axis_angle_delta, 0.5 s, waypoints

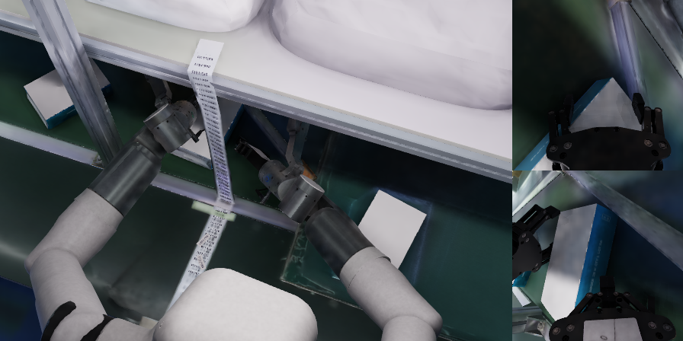R 548 222 16, 52 72 -46, 23 -63 -74, 0. L 607 356 38, 72 16 -68, 61 -62 49, 70. Camera -62 -63 1279, 40 16 -90, 38 -93 0

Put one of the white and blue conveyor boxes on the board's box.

right position: 0.0 0.0 0.0; rotation: -0.14 -0.59 0.79 0.1
left position: -0.5 -0.6 -0.2; rotation: -0.21 0.15 -0.97 1.6
